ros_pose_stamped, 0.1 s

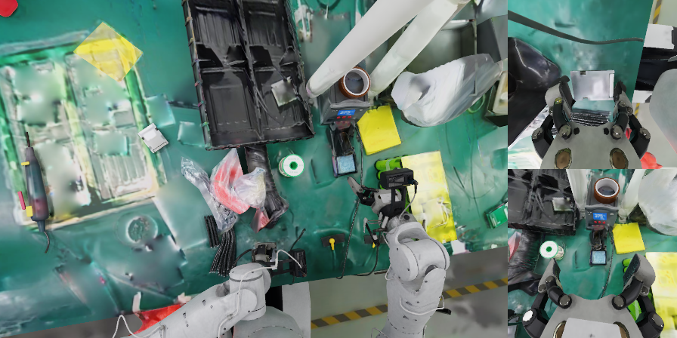R 454 -250 201, 79 11 -60, 16 -99 2, 120. L 198 -3 53, 4 -40 -91, -99 -10 0, 76. Camera 444 192 965, 2 -16 -99, 0 -99 16
right_pose: {position: {x: 0.4535, y: -0.2495, z: 0.2012}, orientation: {x: -0.891, y: -0.076, z: -0.447, w: 0.026}}
right_gripper: {position: 0.1202}
left_pose: {position: {x: 0.1978, y: -0.0031, z: 0.0527}, orientation: {x: 0.726, y: -0.656, z: 0.152, w: 0.140}}
left_gripper: {position: 0.0757}

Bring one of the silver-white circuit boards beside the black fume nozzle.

left_pose: {position: {x: 0.1995, y: -0.0117, z: 0.0377}, orientation: {x: 0.726, y: -0.656, z: 0.152, w: 0.139}}
left_gripper: {position: 0.0350}
